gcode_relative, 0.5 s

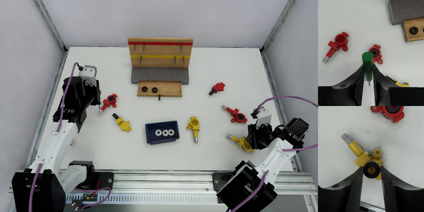R 164 -366 84, 63 22 -74, 34 -94 0, 30. L 330 279 175, 88 -13 -47, -15 -99 -1, 15. Camera -174 16 938, 50 0 -87, 1 -100 0

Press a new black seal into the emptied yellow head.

T1 G91 G1 X-8.7 Y-10.0 Z-11.3 A0.3 B0.2 C1.0 S0.0
T2 G91 G1 X0.0 Y0.0 Z0.0 A0.0 B0.0 C0.0 S0.0
